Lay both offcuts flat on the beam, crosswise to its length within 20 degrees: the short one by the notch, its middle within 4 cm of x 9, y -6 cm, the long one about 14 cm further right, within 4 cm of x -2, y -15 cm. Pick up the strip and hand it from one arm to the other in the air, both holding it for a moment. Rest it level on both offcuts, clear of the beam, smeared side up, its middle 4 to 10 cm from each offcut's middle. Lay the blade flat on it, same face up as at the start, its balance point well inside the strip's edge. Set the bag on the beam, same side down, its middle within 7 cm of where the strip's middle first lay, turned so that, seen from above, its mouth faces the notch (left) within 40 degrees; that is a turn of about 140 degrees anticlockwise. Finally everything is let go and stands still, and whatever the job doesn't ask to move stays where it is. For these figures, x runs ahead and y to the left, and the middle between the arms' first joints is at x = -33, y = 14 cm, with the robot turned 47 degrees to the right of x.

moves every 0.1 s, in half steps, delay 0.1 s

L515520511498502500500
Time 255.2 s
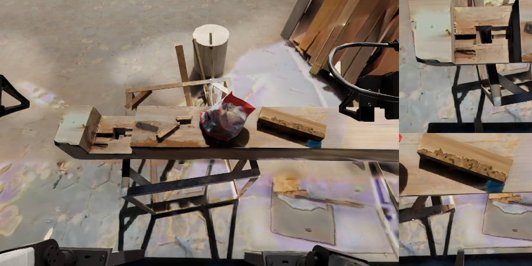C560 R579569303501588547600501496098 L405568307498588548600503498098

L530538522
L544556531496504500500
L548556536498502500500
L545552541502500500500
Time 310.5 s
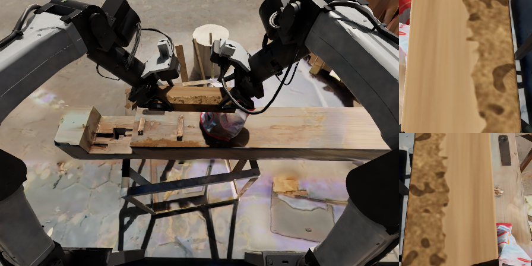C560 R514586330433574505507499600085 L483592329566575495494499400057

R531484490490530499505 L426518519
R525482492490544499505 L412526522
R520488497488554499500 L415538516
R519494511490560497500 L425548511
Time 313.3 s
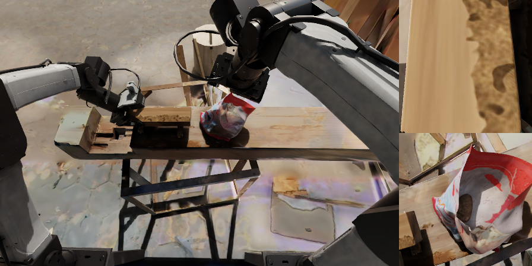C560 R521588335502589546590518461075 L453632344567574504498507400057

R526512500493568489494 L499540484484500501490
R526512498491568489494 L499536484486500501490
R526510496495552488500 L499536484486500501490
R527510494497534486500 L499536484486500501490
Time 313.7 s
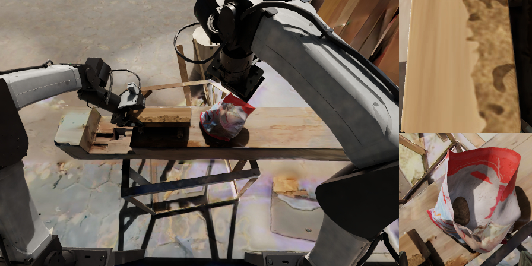C560 R521588337514591539576516436070 L453634344567574503498506400057

R525510490499520486500 L497532484488500501490
R520504497501512486500 L499518488490500499490
R516502503503508488500 L499506490
R514502505505506488500 L500500494
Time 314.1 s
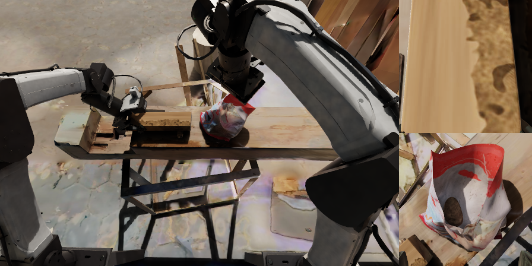C560 R522589335517592536572514432069 L453637342567575499498501400057

R512504505505506488500 L500500496
R508506505503504492500
R506506502500502494500
R504508502
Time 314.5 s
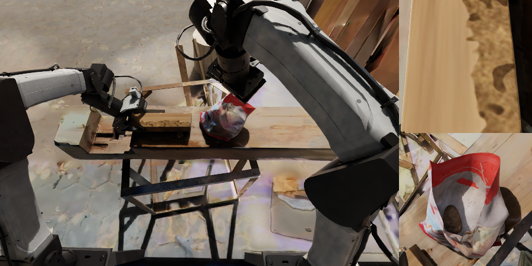C560 R523589336522590538570512430069 L453637341567574498498500400057

R502504500
hold
hold
hold
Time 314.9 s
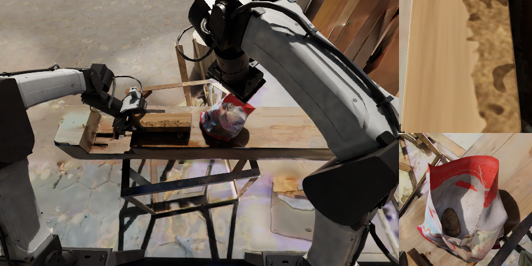C560 R524589336523590538570512430069 L453637341567574498498500400057

L500500500502500502525
L500500500502500502525
L500500502502500502523
L494504502
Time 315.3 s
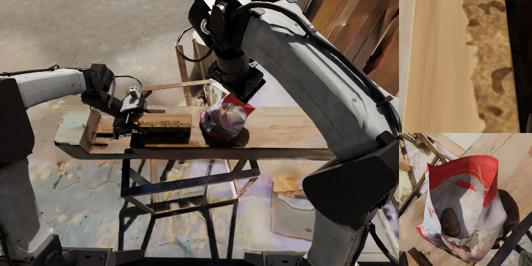C560 R524589336523590538570512430069 L453637341568573498498499400080

L494504502
L494504502
L494504502
L488472503502498504510
L482438503502500504510
L482414505500488506513
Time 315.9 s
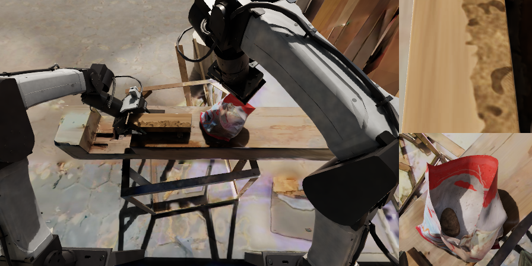C560 R524590336523590538570511430069 L453636341568574497498498400089

L479398510499478508508
L485414517495464510506
L494436528491454511500
L501466534489448513500
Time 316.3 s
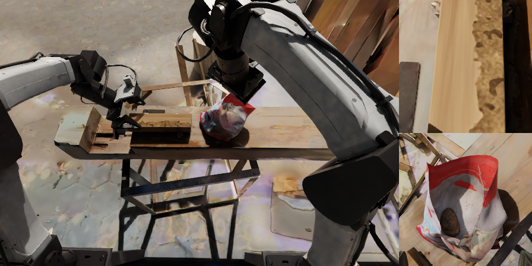C560 R524590336523590538570511430069 L452626343566575503507498400097

L509480541489446513500
L513486537493444514500
L512488533493442514500
L504486530495440514500
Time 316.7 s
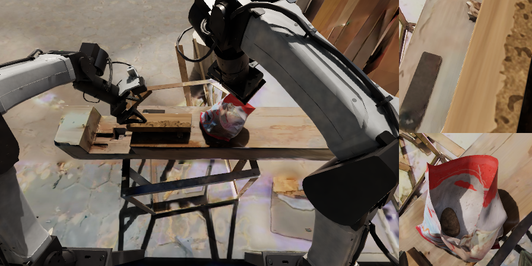C560 R524590336523590538570511430069 L453625346559580511531491405097

L499484534497440514500
L498482534497440514500
L498482532497440514500
L496484528497440514500
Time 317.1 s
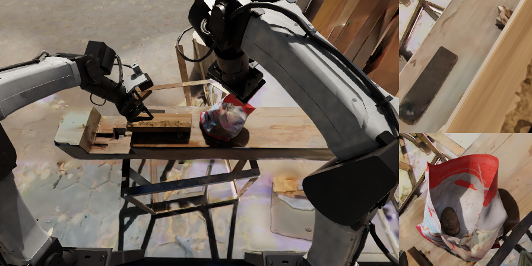C560 R524590336522590537570512430069 L455625349547586521557488419097

L494482526497440514500
L492482523499440514500
L492480523499440514500
L492476525501438514500
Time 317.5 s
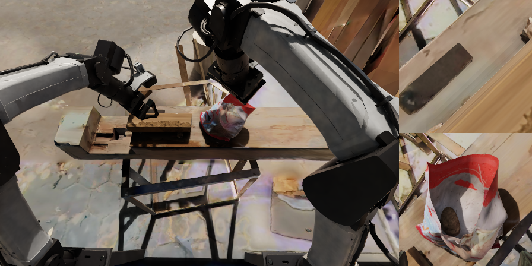C560 R524590336522590537571512430069 L456627350535590525577488437097

L492472527501438514500
L492470529501438514500
L492472529501438514500
L490484525497438516500
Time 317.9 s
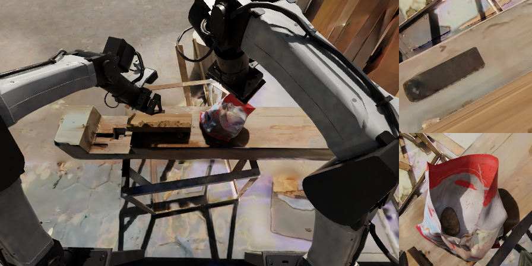C560 R524590336522590537571512430069 L457624352522592531591492459097

L489500519493438518500
L487510515491438517500
L483512509489438517500
L483508507493454516500
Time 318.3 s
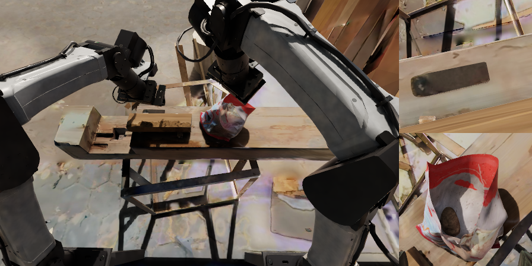C560 R524590336522590537571512430069 L458623354509595530599496485097

L481504507497470512500
L482502503499482510500
L486502505501488508500
L489500509504492506500
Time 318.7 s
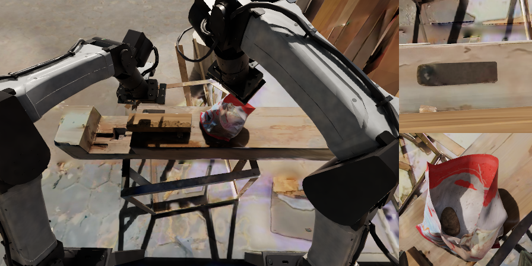C560 R524590336522590537571512430069 L457624353503596528600498495097

L491500511506494506500
L495500512504496504500
L497500510
L499500508
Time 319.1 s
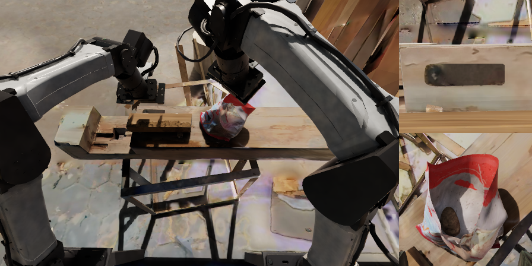C560 R524590336522590537571512430069 L456624354500596529600501498097

hold
hold
hold
L503522508486502501500
L503544514472502500500
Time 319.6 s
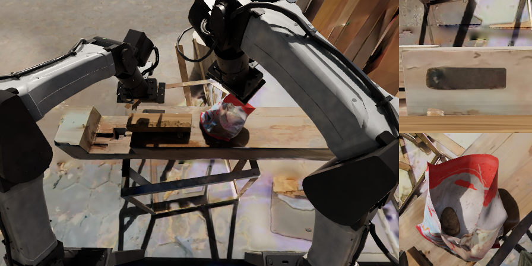C560 R524590336522590537571512430069 L456624355499596529600501498097

L501560512466502499500
L497568490462502501500
L488556477468502502500
L488540479476502500500
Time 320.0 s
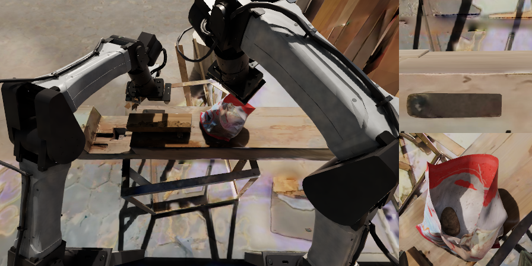C560 R524590336522590537571512430069 L458634360498599517600502498097

L487530481484502499500
L489526485488502497500
L491526489490502497500
L491530489492502497500
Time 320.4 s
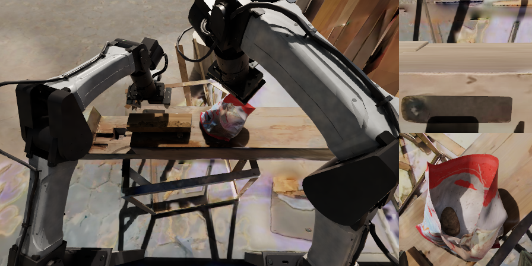C560 R524590336522590537571512430069 L457636359498599514600502498097

L491534487492502497500
L491534487492502497500
L493528489494502498500
L492524493494502498500
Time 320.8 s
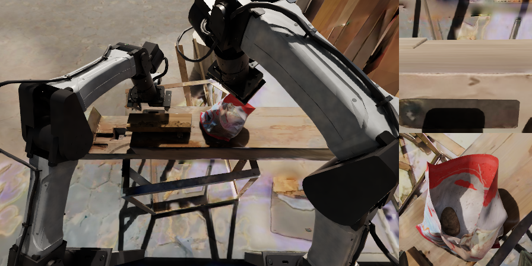C560 R524590336522590537571512430069 L457639358498599512600503498097

L493526491494502498500
L493528491494502498500
L491526489492502497500
L491522489492502497500
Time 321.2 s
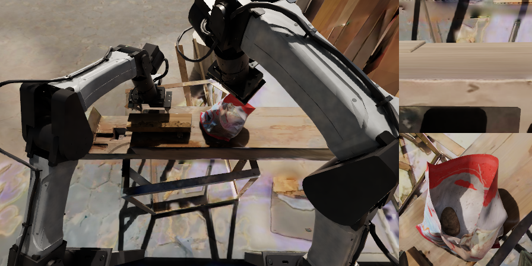C560 R524590336522590537571512430069 L457641358498599513600502498097

L491518489492502497500
L491516491494502498500
L491516489494502498500
L491516489494502498500
L493512489494502500500
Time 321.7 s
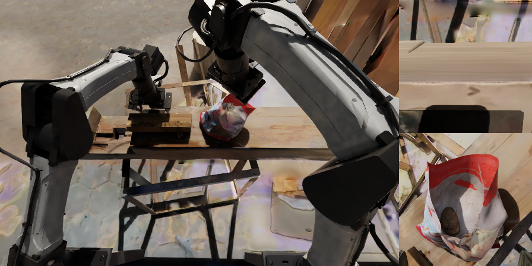C560 R524590336522590537571512430069 L457643358499599511600501497097

L496506494
L496506494
L496506496
L496504496
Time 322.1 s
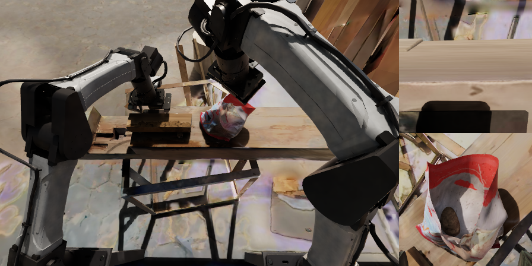C560 R524590336522590537571512430069 L457643358500599511600501496097

L496504496
L496504498
L498504498
L498504498
L498504498
L498504498
L498504498
L498504498
L498504496
L498504498
L498504498
L500504498498498500480
L500502498498498500480
L500502498498498500487
L500504498498498500493
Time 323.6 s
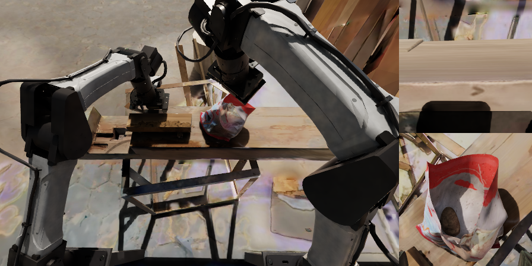C560 R524590336522590537571512430069 L457643358500599511600501496084

L500504498498498500493
L500502498498498500493
L500474504500498500490
L499446508502500500504
L499418512506500498500
L503392516510500497500
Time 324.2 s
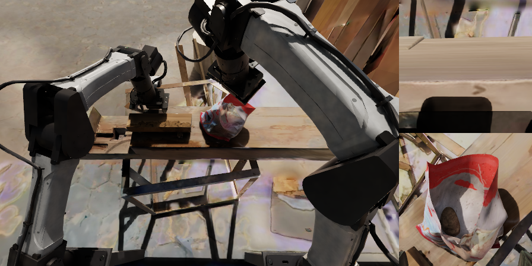C560 R524590336522590537571512430069 L456641357499600508600501497084

L507390521514500495500
L507402521516500495500
L505426510512500495500
L503436508510500497500
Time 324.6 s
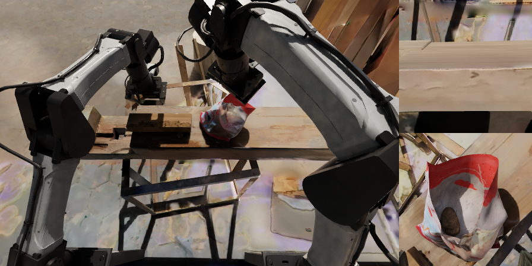C560 R524590336522590537571512430069 L456631359500599511600500497084

L505440512512500495500
L507446517514500495500
L507458513512500495500
L507460513512502497500
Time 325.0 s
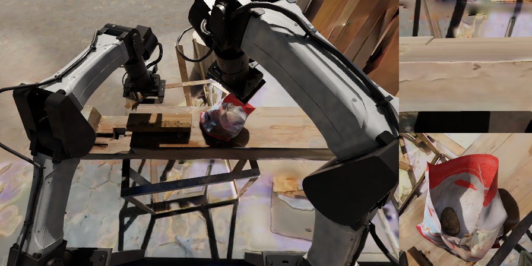C560 R524590336522590537571512430069 L456628359500599511600500497084

L509460515514502495500
L509460515514502495500
L519460489512500497500
L529462462508500499500
L538460441506500498500
L549460439508500497500
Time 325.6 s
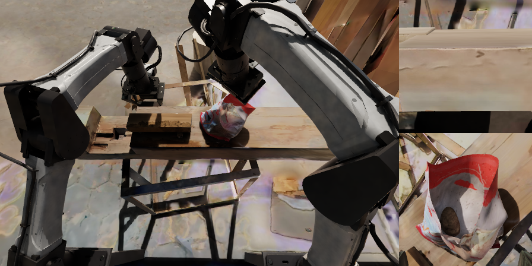C560 R524590336522590537571512430069 L456628353499600508600501497084

L550464448508500497500
L541470455508496499500
L530480468506494498500
L524490472506494498500
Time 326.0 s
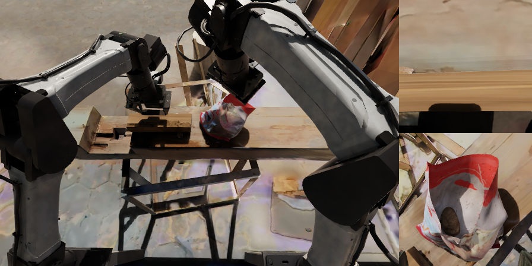C560 R524590336522590537571512430069 L463626344499600507600501496084

L517498485506496498500
L513502493508496499500
L512502503510498499500
L510498505510498497500
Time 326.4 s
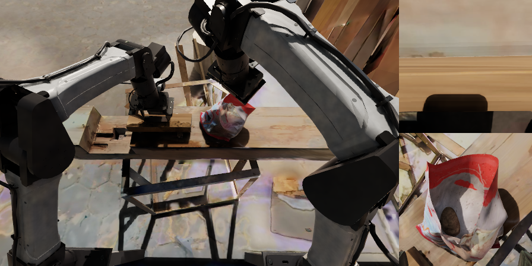C560 R524590336522590537571512430069 L463631341498600505600502497084

L512494505510498497500
L512494505510498497500
L512498505508498499500
L510504503508500499500
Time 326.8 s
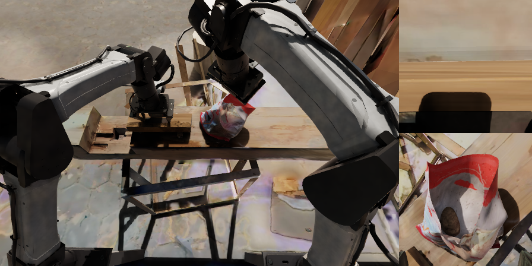C560 R524590336522590537571512430069 L463632341499600506600501498084

L510502501506500500500
L510502503506500500500
L510502503
L510502501
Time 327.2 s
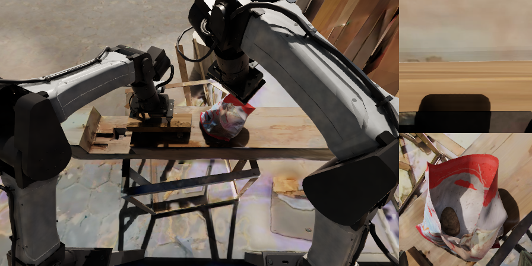C560 R524590336522590537571512430069 L463632341499600507600501498084

L510502503
L510502501
L510502503
L510502503
L508502503502500498490
L508504501502500496504
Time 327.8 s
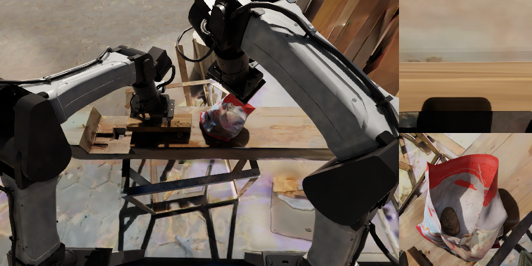C560 R524590336522590537571512430069 L464631341498600509600502498084

L506504500
L504502500
L504502500
hold
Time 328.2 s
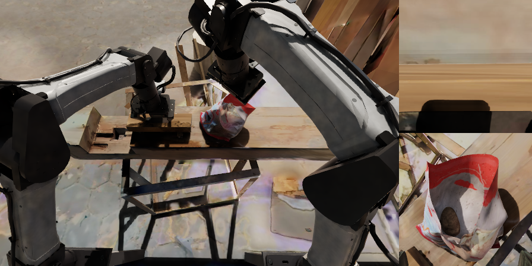C560 R524590336522590537571512430069 L464632341498599510600502498084

hold
hold
L496502496
L494502496
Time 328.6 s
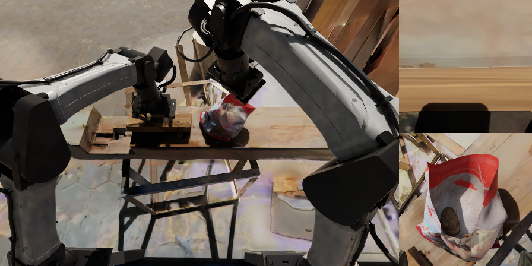C560 R524590336522590537571512430069 L465632342499599511600501498084

L496502496
R516520505490500501500 L496502496496500502515
R531540512480500505500 L496502496496500502515
R543562517471498506500 L494472496498500502511
R549578520466498505500 L494440500
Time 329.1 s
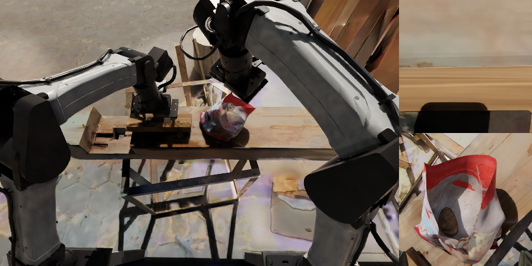C560 R528591337521592533569510429069 L465632341500599511600500498097

R525570510472494504500 L494440502
R514566505472492504500 L494426494506500502500
R514560505473492506500 L490424475506500502500
R517560509473494506500 L488412469508498503500
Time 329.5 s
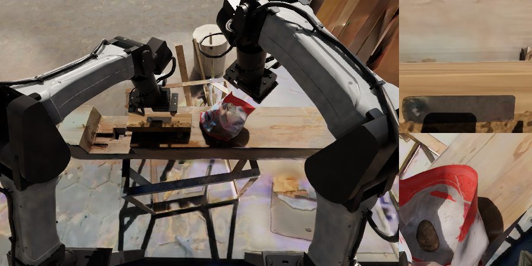C560 R534600339520596522570502429069 L465625341500599510600501497097

R523564512473498506500 L489392459520498499500
R523564512473498506500 L486386451528498500500
R512552507477496506500 L485408459526498502500
R504552504482496505500 L488422477534498501500
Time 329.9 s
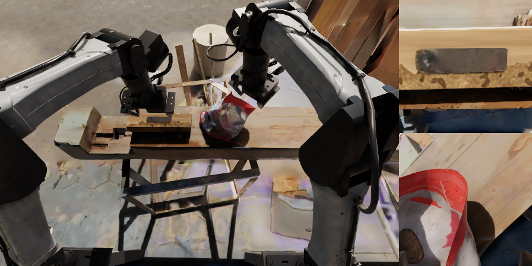C560 R539608341518598510570495428069 L465613333501599516600500497097

R500552500486496503500 L489440489538496501500
R498552500488496503500 L487448489542496503500
R496558500486498503500 L492440499548496500500
R496558502486498501492 L495442514540496499500
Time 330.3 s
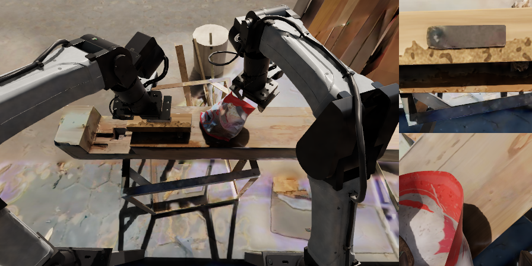C560 R539613341517598506571492430069 L464609327500596529600502496097

R496558502484500501492 L494452522530496498500
R496554500484500499500 L496462526522496498500
R496546500484500499500 L493470518516496499500
R498536500486500501500 L491472513514496501500
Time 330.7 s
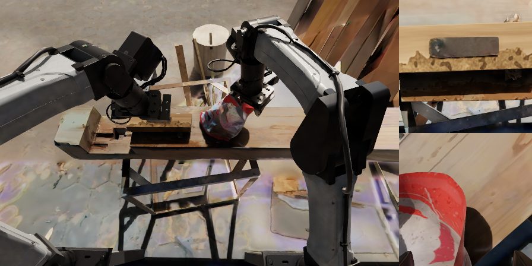C560 R539620341519598500571487431062 L464606329501593536600501496097

R498528498488500501500 L491472509512496501500
R498528494486500501500 L491474507512496501500
R498528494486500499500 L494478506508498499500
R498526494488500499500 L498488504
